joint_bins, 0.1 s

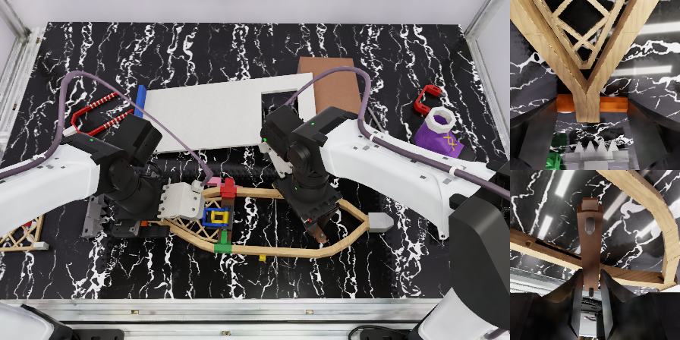R joints 38 104 72 -60 -1 6, 213 -129 57, -4 -3 -100, 54 -84 0, 17. L joints -25 93 52 -44 13 69, 241 193 21, -2 -23 -97, -100 8 0, 71. Camera -10 -11 724, 45 -1 -89, 0 -100 1

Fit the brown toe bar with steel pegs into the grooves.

128 128 128 127 128 128 2 128 128 128 128 128 128 163
